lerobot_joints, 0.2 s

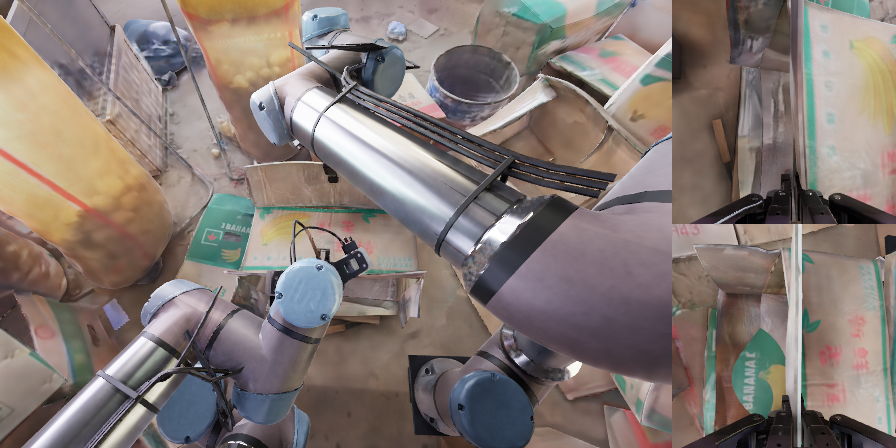R joints -50 -107 -87 -91 100 -48, 464 27 392, -30 -2 -95, -95 5 30, 6. L joints -114 -57 -146 -52 97 68, 229 39 335, 28 0 -96, 96 -1 28, 6. Camera 82 0 945, 42 3 -91, 3 -100 -1
{"right_j1.pos": -50.1, "right_j2.pos": -107.0, "right_j3.pos": -86.7, "right_j4.pos": -91.4, "right_j5.pos": 99.9, "right_j6.pos": -47.9, "right_grip.pos": 6, "left_j1.pos": -114.0, "left_j2.pos": -56.7, "left_j3.pos": -145.6, "left_j4.pos": -52.5, "left_j5.pos": 97.3, "left_j6.pos": 68.2, "left_grip.pos": 7}

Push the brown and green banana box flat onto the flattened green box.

{"right_j1.pos": -49.2, "right_j2.pos": -107.9, "right_j3.pos": -85.9, "right_j4.pos": -91.4, "right_j5.pos": 100.1, "right_j6.pos": -47.0, "right_grip.pos": 0, "left_j1.pos": -111.2, "left_j2.pos": -54.6, "left_j3.pos": -146.6, "left_j4.pos": -53.2, "left_j5.pos": 96.5, "left_j6.pos": 70.9, "left_grip.pos": 0}
